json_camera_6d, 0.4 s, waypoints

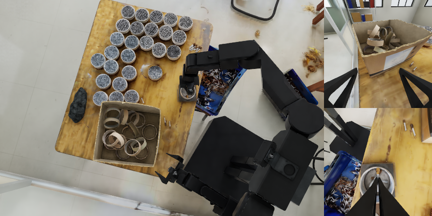R 142 -89 1398, -1 65 76, -100 -3 1, 3. L 4 273 1248, -79 -42 44, 53 -84 15, 99. Camera 1413, 0 -16 -99
{"right": {"position": [0.142, -0.089, 1.398], "rotation": [-0.030, 0.759, -0.650, -0.999, -0.029, 0.012], "gripper": 0.003}, "left": {"position": [0.004, 0.273, 1.248], "rotation": [-0.307, -0.347, -0.886, 0.526, -0.838, 0.146], "gripper": 0.099}}

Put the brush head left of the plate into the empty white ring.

{"right": {"position": [0.139, -0.098, 1.408], "rotation": [-0.033, 0.773, -0.634, -0.999, -0.038, 0.006], "gripper": 0.000}, "left": {"position": [0.004, 0.271, 1.246], "rotation": [-0.306, -0.347, -0.887, 0.526, -0.838, 0.145], "gripper": 0.099}}
